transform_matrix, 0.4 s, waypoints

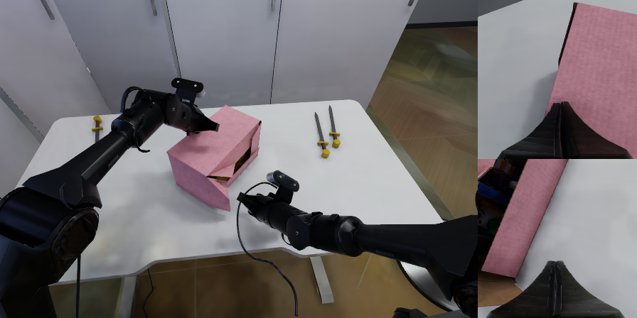R 318 -63 54, 69 37 -62, -13 -78 -61, 0. L 504 55 158, 59 -27 -76, -42 -91 0, 0. Camera -15 -10 607, 65 -5 -76, -7 -100 0
right matrix: 0.713 -0.128 0.689 0.318 -0.499 -0.783 0.370 -0.063 0.493 -0.608 -0.623 0.054; gripper: 0.000
left matrix: 0.685 -0.421 0.595 0.504 -0.322 -0.907 -0.272 0.055 0.654 -0.005 -0.757 0.158; gripper: 0.000

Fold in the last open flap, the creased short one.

right matrix: 0.514 0.104 0.852 0.276 -0.343 -0.885 0.315 -0.005 0.786 -0.454 -0.419 0.063
